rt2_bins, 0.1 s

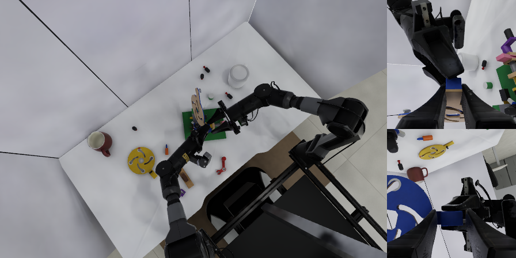R 324 -22 232, 17 93 -34, -92 27 30, 36. L 331 5 234, 17 -95 -27, -23 22 -95, 18. Camera 240 140 1022, 15 -12 -98, -63 -78 0

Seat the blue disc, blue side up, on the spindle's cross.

0 128 128 128 128 128 128 163 128 128 128 128 128 128 246
